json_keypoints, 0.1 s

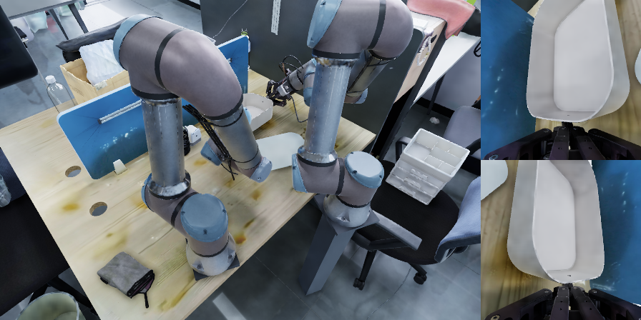R 577 -178 82, 47 50 -73, 67 33 66, 0. L 457 71 81, 69 4 -72, -67 -32 -67, 0. Camera -408 281 862, 64 -22 -74, -33 -94 -1
{"right": {"points": [520.6, -238.6, 168.9, 570.3, -181.7, 75.1, 584.0, -175.0, 88.7]}, "left": {"points": [373.6, 66.3, 167.4, 450.1, 67.9, 74.4, 463.6, 74.4, 87.8]}}

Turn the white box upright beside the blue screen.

{"right": {"points": [527.3, -244.7, 151.8, 583.3, -184.2, 64.0, 596.1, -178.1, 78.7]}, "left": {"points": [382.5, 58.6, 153.7, 465.1, 62.8, 66.3, 477.7, 68.9, 80.7]}}
